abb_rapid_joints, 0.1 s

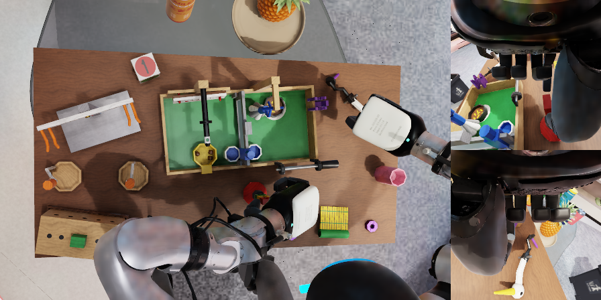R joints -100 -78 46 47 -99 -62 -38, 343 -250 245, 29 -14 -95, -41 -91 0, 13, tips -30 -83 201, -27 -112 212, -11 -72 124, 12 -75 124, 33 -86 130. L joints -113 50 -102 -31 40 23 -18, 173 -50 249, 6 1 -100, 7 -100 -1, 44, tips 3 73 201, 4 134 209, 10 76 122, 32 81 120, 54 87 122. Camera 314 189 1016, -4 -18 -98, 3 -98 18
T_ROB_R: MoveAbsJ [-99.5,-78.3,45.6,47.1,-98.9,-62.3,-38.4], vmax, fine, tool0;
T_ROB_R: g_MoveTo 12.9;
T_ROB_R: Set_thumb [-29.5,-82.8,201.0];
T_ROB_R: Set_index [-27.3,-111.5,211.6];
T_ROB_R: Set_middle [-11.0,-71.5,124.2];
T_ROB_R: Set_ring [12.1,-75.4,123.9];
T_ROB_R: Set_little [32.5,-85.6,130.3];
T_ROB_L: MoveAbsJ [-112.7,50.0,-101.7,-31.2,40.0,23.1,-17.5], vmax, fine, tool0;
T_ROB_L: g_MoveTo 43.6;
T_ROB_L: Set_thumb [3.3,73.2,201.1];
T_ROB_L: Set_index [4.4,134.0,209.0];
T_ROB_L: Set_middle [9.9,76.1,121.8];
T_ROB_L: Set_ring [32.2,80.5,120.1];
T_ROB_L: Set_little [53.6,86.6,121.6];

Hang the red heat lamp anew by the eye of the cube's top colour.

T_ROB_R: g_MoveTo 0.0;
T_ROB_R: Set_thumb [-29.6,-82.0,201.4];
T_ROB_R: Set_index [-27.2,-110.8,211.3];
T_ROB_R: Set_ring [12.1,-75.5,123.8];
T_ROB_L: MoveAbsJ [-111.9,49.2,-102.6,-28.4,40.5,22.2,-16.1], vmax, fine, tool0;
T_ROB_L: g_MoveTo 50.7;
T_ROB_L: Set_thumb [3.3,73.5,201.0];
T_ROB_L: Set_index [4.4,133.7,208.9];
